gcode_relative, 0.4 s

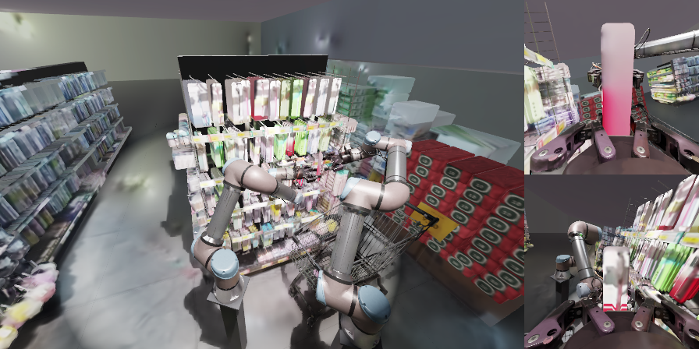R 647 -65 1223, -30 90 -32, 90 38 23, 79. L 660 -53 1151, 40 -92 -5, -90 -38 -22, 55. Camera -466 0 1823, 81 23 -54, 27 -96 0

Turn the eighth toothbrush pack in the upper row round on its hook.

T1 G91 G1 X-0.7 Y1.9 Z-1.1 A-0.4 B0.0 C0.0 S39.5
T2 G91 G1 X0.0 Y0.0 Z0.0 A0.0 B0.0 C0.0 S14.4
